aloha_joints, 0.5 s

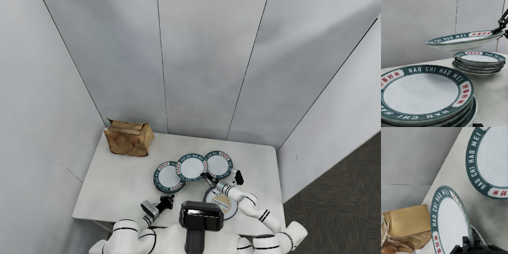R joints 17 93 -129 -104 -144 -30 273, 386 -26 160, 55 63 -55, -36 -42 -84, 8. L joints 14 -108 134 56 -1 41 -14, 289 138 36, 76 -55 -35, -58 -81 0, 0. Camera -94 24 1387, 54 3 -84, 8 -100 2
[0.238, -1.887, 2.340, 0.971, -0.017, 0.720, -0.237, 0.00, 0.304, 1.622, -2.258, -1.823, -2.517, -0.520, 4.773, 0.13]

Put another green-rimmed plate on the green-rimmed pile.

[0.239, -1.891, 2.342, 0.968, -0.013, 0.722, -0.234, 0.00, 0.618, 1.191, -2.832, -1.478, -1.894, 0.234, 4.704, 0.00]
